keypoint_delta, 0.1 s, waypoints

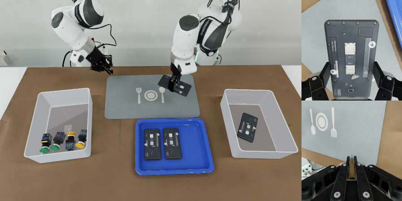R -198 738 712, 47 88 5, -88 47 -9, 11. L 131 725 613, -3 100 2, -45 0 -89, 75. Camera 853, 2 81 58, 100 -2 0

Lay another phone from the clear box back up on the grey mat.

R499500500492504500511493501 L426540532541499526472500465
